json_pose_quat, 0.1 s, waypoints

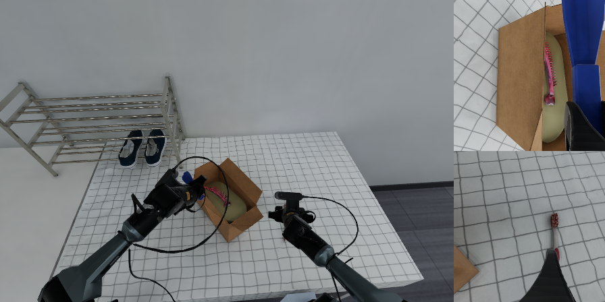R 301 -255 179, 65 -19 -74, -17 -98 11, 47. L 318 70 290, 56 -24 -79, 51 -66 56, 20. Camera -73 -9 926, 67 -3 -74, -4 -100 1
{"right": {"position": [0.301, -0.255, 0.179], "rotation": [0.080, 0.930, -0.060, 0.353], "gripper": 0.047}, "left": {"position": [0.318, 0.070, 0.290], "rotation": [0.227, 0.881, 0.346, 0.230], "gripper": 0.020}}

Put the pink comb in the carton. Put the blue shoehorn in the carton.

{"right": {"position": [0.297, -0.285, 0.145], "rotation": [0.093, 0.914, -0.104, 0.380], "gripper": 0.048}, "left": {"position": [0.331, 0.023, 0.284], "rotation": [0.230, 0.880, 0.353, 0.220], "gripper": 0.000}}
